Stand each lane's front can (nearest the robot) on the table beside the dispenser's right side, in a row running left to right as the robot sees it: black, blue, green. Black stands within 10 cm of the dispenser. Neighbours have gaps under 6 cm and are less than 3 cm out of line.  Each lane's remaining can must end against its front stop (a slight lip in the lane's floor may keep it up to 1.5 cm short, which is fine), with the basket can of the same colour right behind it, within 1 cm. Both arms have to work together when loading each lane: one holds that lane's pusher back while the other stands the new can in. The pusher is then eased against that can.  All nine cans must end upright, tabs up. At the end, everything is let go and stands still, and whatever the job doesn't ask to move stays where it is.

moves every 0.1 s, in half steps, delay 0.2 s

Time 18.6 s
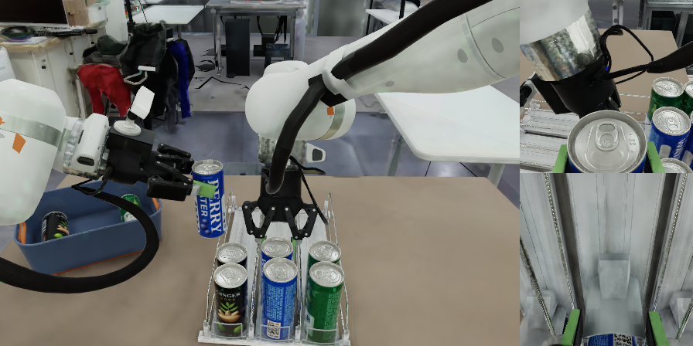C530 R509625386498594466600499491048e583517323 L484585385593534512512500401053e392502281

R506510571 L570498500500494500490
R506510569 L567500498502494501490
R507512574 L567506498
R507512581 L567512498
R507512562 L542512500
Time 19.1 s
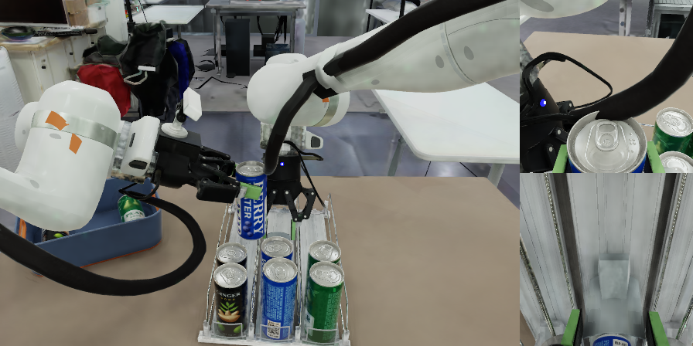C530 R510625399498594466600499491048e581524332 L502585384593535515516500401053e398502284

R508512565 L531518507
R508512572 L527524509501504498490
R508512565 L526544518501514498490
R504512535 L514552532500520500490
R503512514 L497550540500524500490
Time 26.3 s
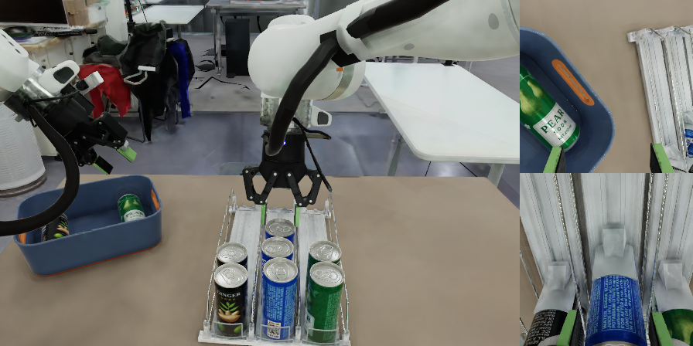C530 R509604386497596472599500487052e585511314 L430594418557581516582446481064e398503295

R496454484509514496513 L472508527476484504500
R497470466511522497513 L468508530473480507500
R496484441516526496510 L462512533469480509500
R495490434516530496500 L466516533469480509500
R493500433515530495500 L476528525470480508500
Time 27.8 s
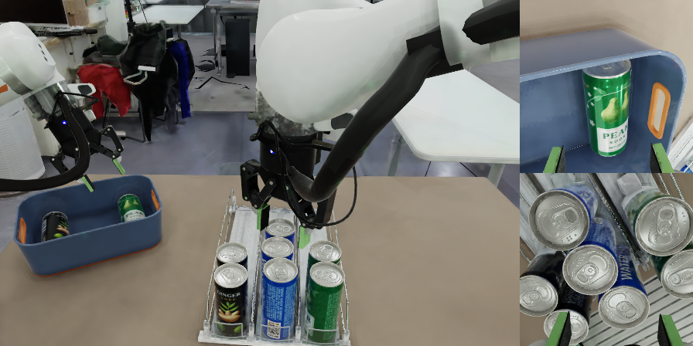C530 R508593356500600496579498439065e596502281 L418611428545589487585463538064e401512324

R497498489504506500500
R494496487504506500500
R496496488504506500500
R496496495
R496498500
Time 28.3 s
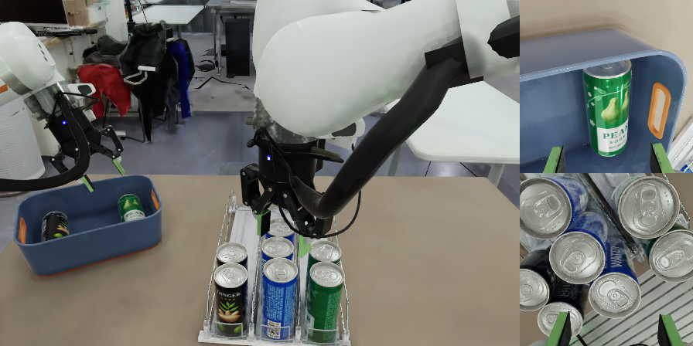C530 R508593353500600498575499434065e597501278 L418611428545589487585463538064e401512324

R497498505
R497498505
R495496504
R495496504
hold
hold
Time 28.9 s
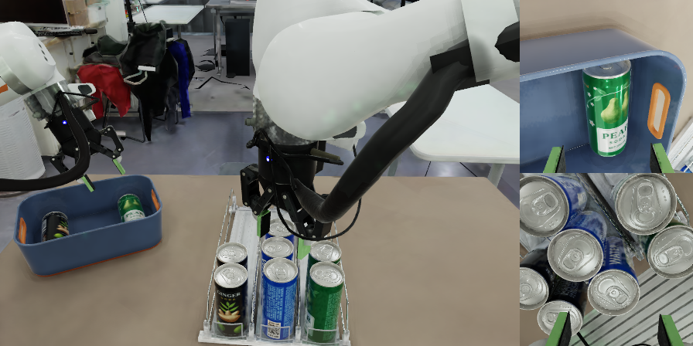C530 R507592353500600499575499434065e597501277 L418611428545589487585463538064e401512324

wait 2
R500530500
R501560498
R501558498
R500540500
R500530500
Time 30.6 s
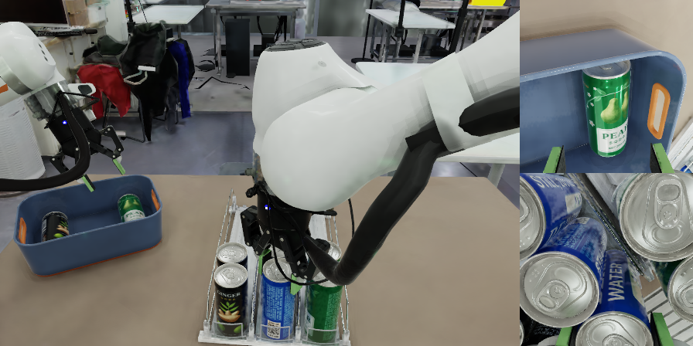C530 R508610353500600500575500434053e595502280 L418611428545589487585463538064e401512324

R502468501
R500436500
R497422493
R497434486
R495472462
R493490445
R494500431
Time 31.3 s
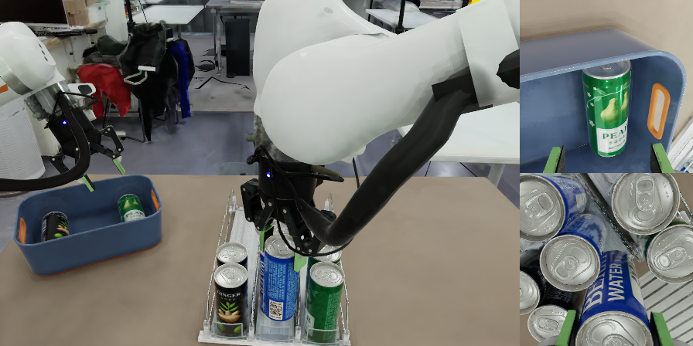C530 R508596350500600500576500434053e598502275 L418611428545589487585463538064e401512324

R495496434
R526496460
R558498481
R573500495
R565500492
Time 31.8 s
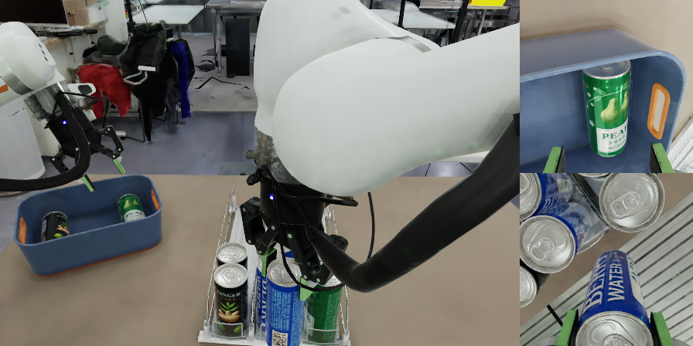C530 R513595337500600500575500434053e604503264 L418611428545589487585463538064e401512324

R564500490
R570498493
R544498496
R541498494
R552500494
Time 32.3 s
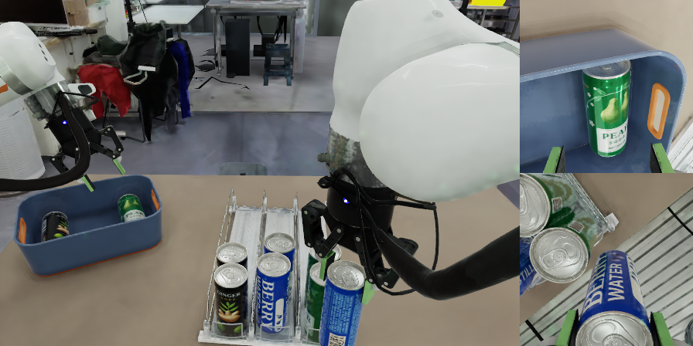C530 R530595335500600500575500434053e614507251 L418611428545589487585463538064e401512324

R574498493
R547498496
R543500498
R555500498
R578498495
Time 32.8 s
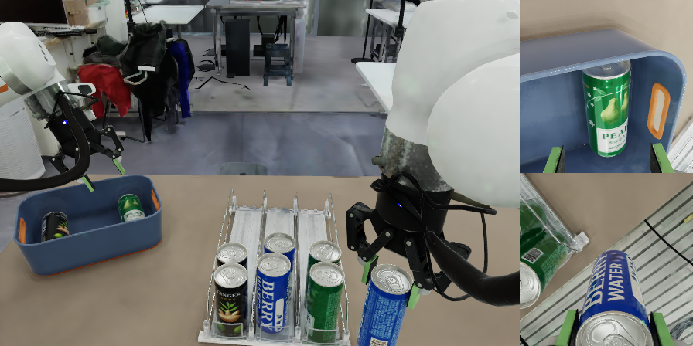C530 R542595333500600500576500434053e621513242 L418611428545589487585463538064e401512324

R550496495
R543500502
R555502510
R569502509
R556510527
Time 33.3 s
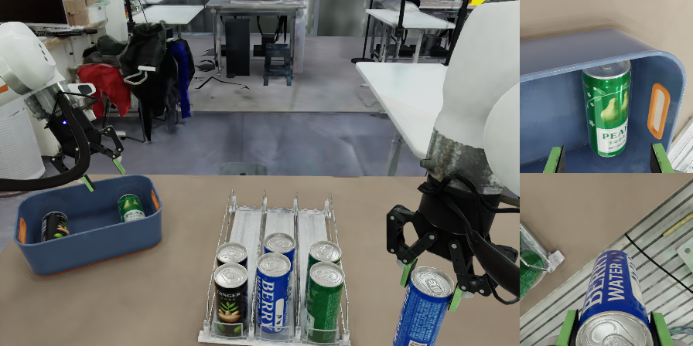C530 R557596333500600499575500434053e625517236 L418611428545589487585463538064e401512324

R538518549
R532520559
R525518559
R520516561
R519522565
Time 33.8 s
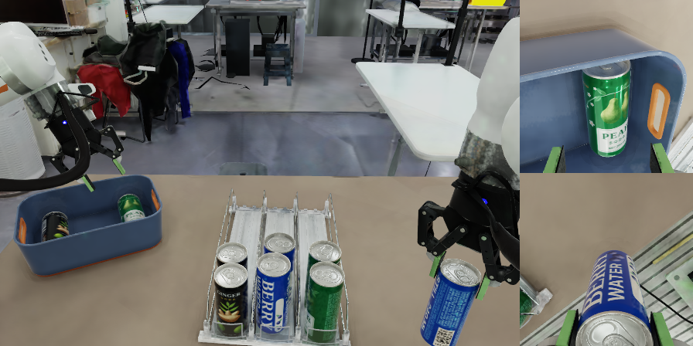C530 R568599342499600499575500434053e623517236 L418611428545589487585463538064e401512324

R513516548
R508514533
R506516525
R510524529
R508520526
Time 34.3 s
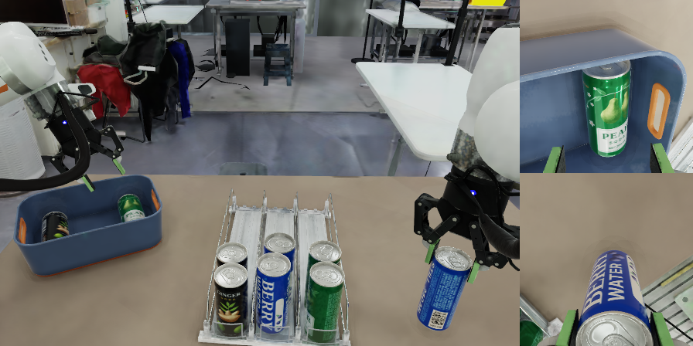C530 R572605353499600500575500434053e618510246 L418611428545589487585463538064e401512324

R503514514
R500512504
R501516503
R500516504
R500514504
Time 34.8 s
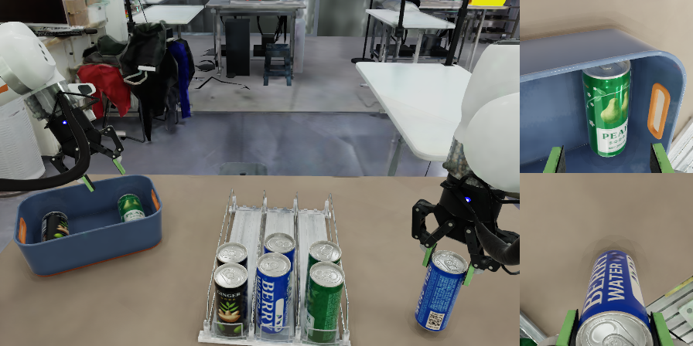C530 R573609356499600499575500434053e616508249 L418611428545589487585463538064e401512324

R500512504
R500508504501500498514
R500504504501500498513
R500502504501500498513
R500502504500500500508
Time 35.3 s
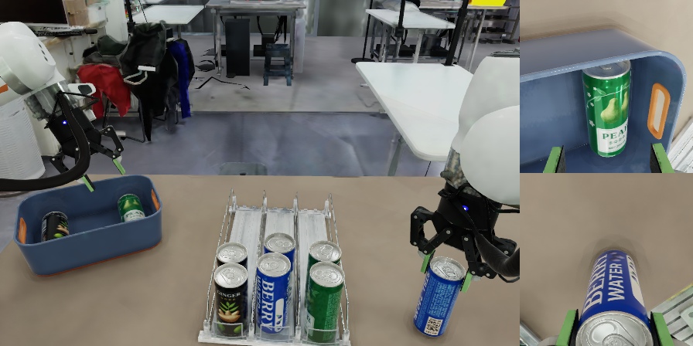C530 R573612356500600500576500435058e615508251 L418611428545589487585463538064e401512324

hold
hold
hold
hold
hold
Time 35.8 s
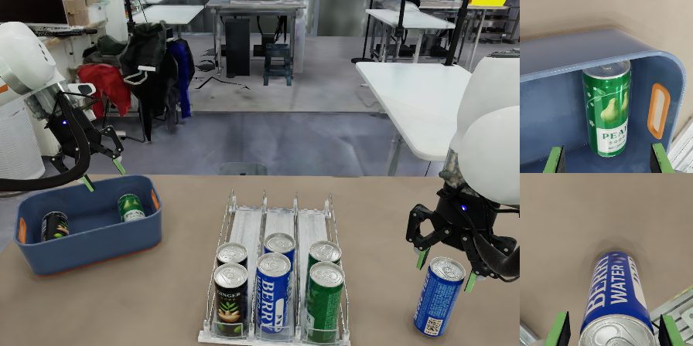C530 R573612356500600500576500434066e615508250 L418611428545589487585463538064e401513324

R500470500 L510522503
R500440500 L517542506
R502424497 L521554508
R487434502497494501500 L520556510
R471444510495488501500 L520556510
R445464521489482503468 L520552510
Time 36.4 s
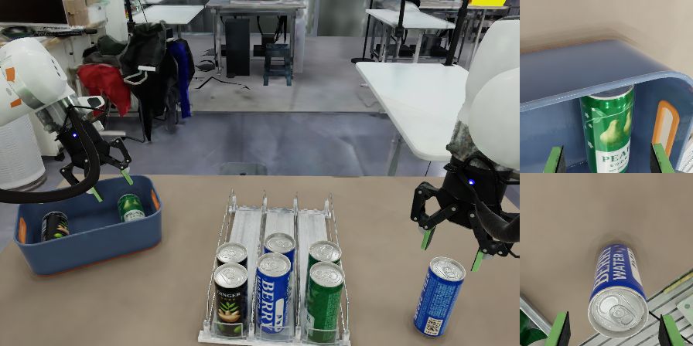C530 R572600357499600500577500436066e616508250 L421621429545589487585463538064e403515328

R434484524488478504468 L516538508
R445500521491482504471 L507516504
R448494520491482504480 L505516503
R443488522490478505489 L510526503
R445492521491480504500 L511524504
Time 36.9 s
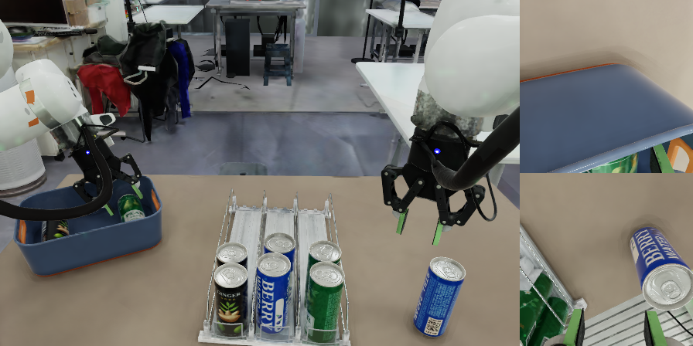C530 R559595363497600492587498450036e612504263 L424630431545589487585463538064e404518332

R446496524489480503500 L505512503502500501460
R444492520488478504500 L502500501503500499460
R445490521491482504500 L501498498500500500460
R448492525491482504500 L499500497500500500460
R442490519490478505500 L499500497500500500460
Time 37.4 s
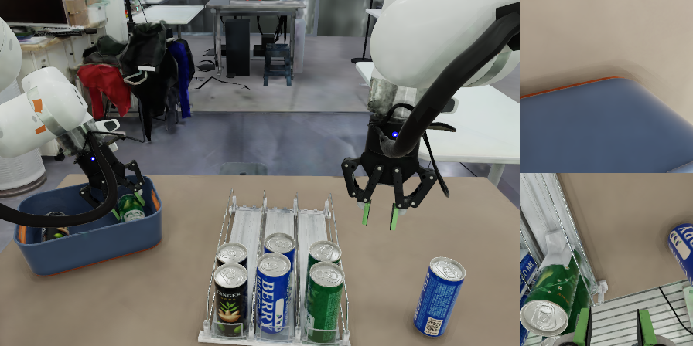C530 R544594369497598482595498468034e605501279 L426633432545589488585463538053e405519334

R445490518489480503500 L499500497500500500460
R446494524489480503500
R443490524490478505500
R447490519491482504500
R473496510496492500500
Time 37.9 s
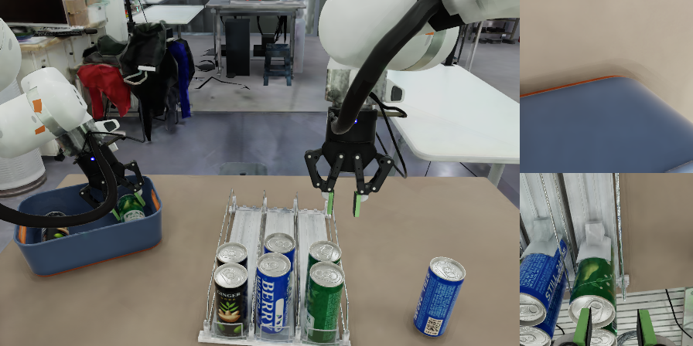C530 R530592375497596474599500488034e597502292 L426633431545589488585463538053e405519333

R497496498
R504494493 L490472497
R502498497 L480446490
L475424487
L475426487
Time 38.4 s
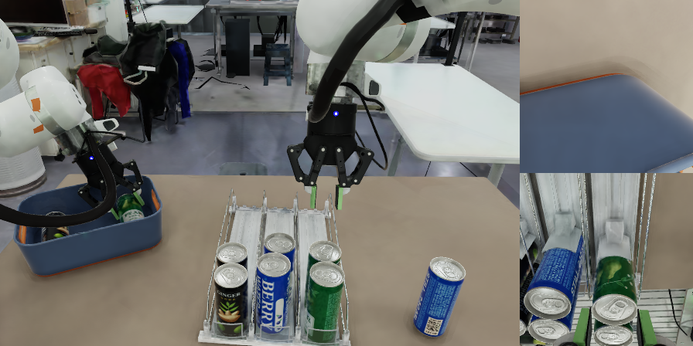C530 R527591376497596472600500491034e594503297 L424629431544589488585463538053e404517331

L485434493504504498490
L492430498509508496490
L497446498507506497490
L498446496509506496490
L500446500513510494490
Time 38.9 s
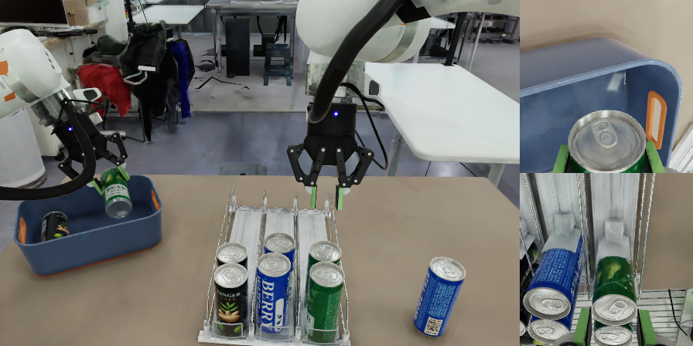C530 R527591376498596472600500491034e594503297 L420611429545589491585460533053e401512323

L502436501514510492490
L501460498508504495490
L503476502507504497490
L505476503507504497490
L503464502507504497490
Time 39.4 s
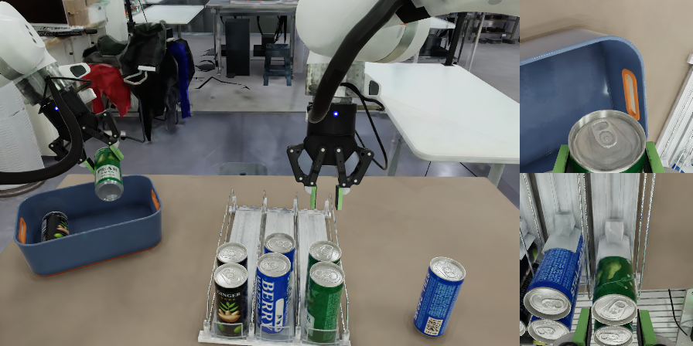C530 R527591376498596472600500491034e594503297 L420601429548588495586454523053e400509317

L502470501505504496490
L502478501504504498490
L501482503504502498490
L502478501504502498490
L502480501504502498490
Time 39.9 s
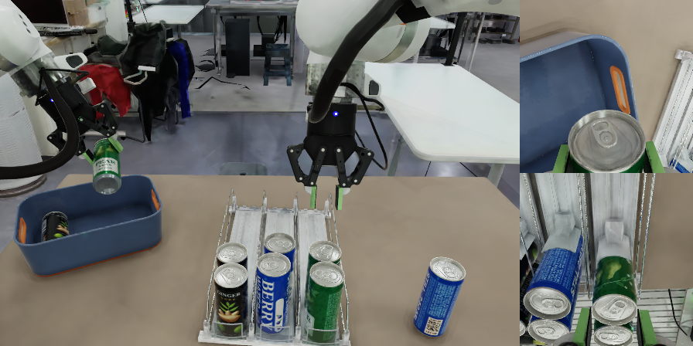C530 R527591376498596472600500491034e594503297 L420595429549587498586452517053e400508315

L502480501502502497490
L502486501
L502490501
L503494502
L503494502
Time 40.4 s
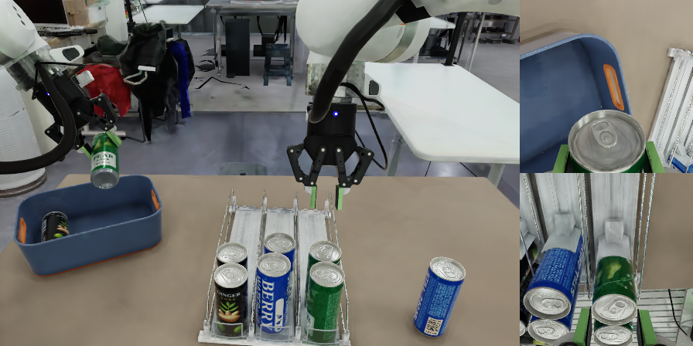C530 R527591376498596472600500491034e594503297 L420593429550587499586451516053e399507313

L503494502
L502496501
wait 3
L516498489514510497490
L532496475526518492490
L541498462531520488490
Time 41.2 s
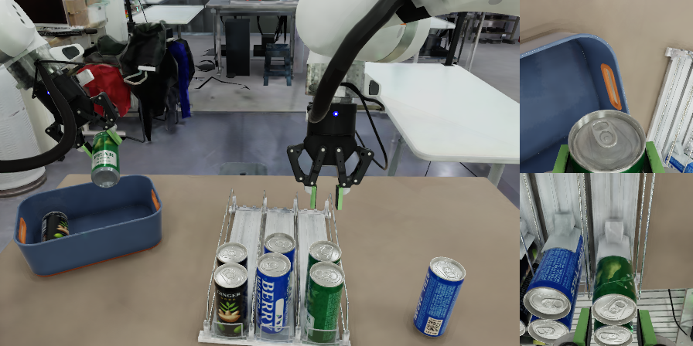C530 R527591376498596472600500491034e594503297 L421592429551586500586449511053e399507311

L537500462531520488490
L536500470529520490490
L539498470529520490490
R501530498493500500500 L537496469527518490490
R500560496486500501500 L529498471524514491490
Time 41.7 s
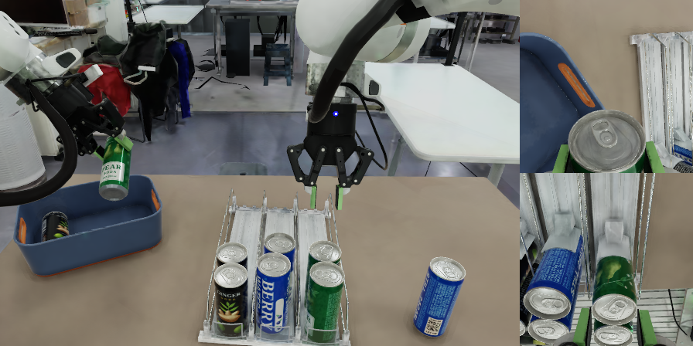C530 R527591376498596472600500491034e593504299 L432590420561579511579442480053e399503299

R497568501485500502500 L522500478519512495490
R495562501486500503500 L524500479519512495490
R496556495486500503500 L527498479520514493490
R497558493486500503500 L525498478519512492490
R495564497489500503500 L523498477520512493490
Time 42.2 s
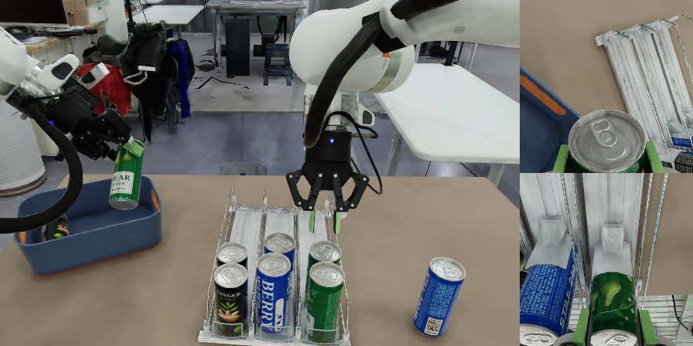C530 R527606374497592460600499491034e590506306 L439589414568572517571443458053e398502291

R495562492489500503500 L526498476523514493490
R495558492489500503500 L525500478519512492490
R494540494493502503500 L527500474521514492490
R495518492 L533496473528520491490
R497504489500500500518 L538496464529520490490
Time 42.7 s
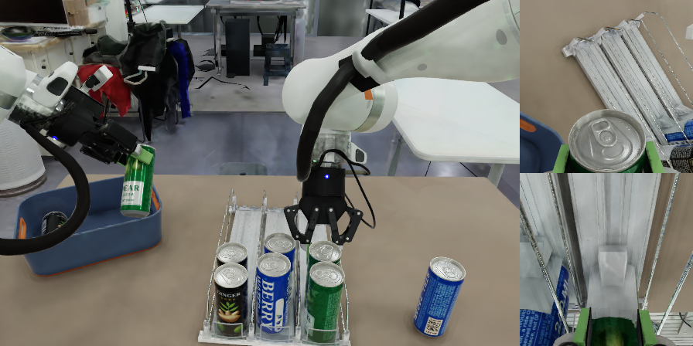C530 R527621373496587451600499491034e586510312 L445589409575563520560448440053e397502285

R499504490500500500518 L535498465529520490490
R500504496500500500516 L536496468529520490490
R500506496502500501507 L537498466528520489490
R502512489 L537496466529520490490
R501522482 L535496465529520490490
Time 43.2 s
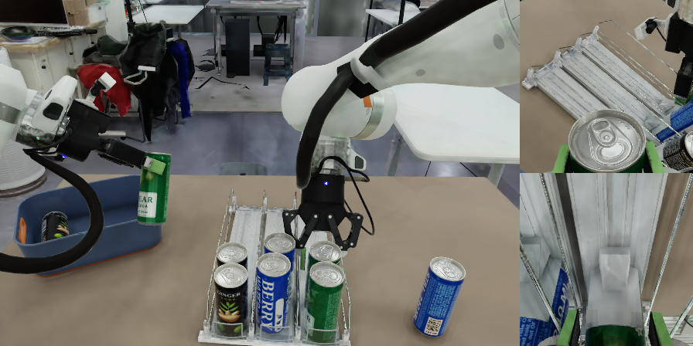C530 R527622371496587452600500491052e586510312 L456587400584550519542462417053e395502281

R500520484 L537496466528520489490
R500512493 L537496466528520489490
L532498470527518490490
L527500474523514493490
L521500480517510494490
